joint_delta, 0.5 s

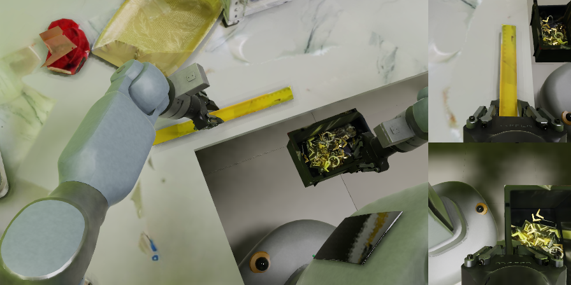R joints 36 -11 -131 127 24 -20 -8, 139 -260 -46, 18 34 -92, 88 -47 0, 10. L joints 153 81 -91 -70 -48 9 48, 434 -144 27, -22 -44 -87, -88 48 -2, 31. Camera 190 147 978, 21 -23 -95, -75 -66 0

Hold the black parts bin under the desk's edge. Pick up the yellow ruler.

R352290759552400543284490 L513509506537501485513469
